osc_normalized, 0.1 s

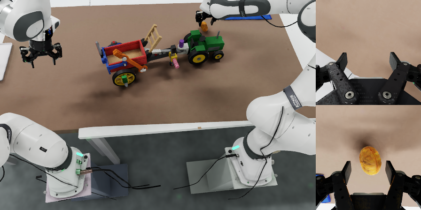R 680 -302 47, 17 1 -99, -7 100 0, 64. L 339 459 184, -9 33 -94, 39 -86 -34, 78. Camera -235 17 914, 44 -3 -90, -6 -100 0

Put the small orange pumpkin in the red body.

[0.000, 0.003, -0.009, 0.000, 0.000, 0.000, -0.48, 0.000, 0.000, 0.000, 0.000, 0.000, 0.000, -0.78]
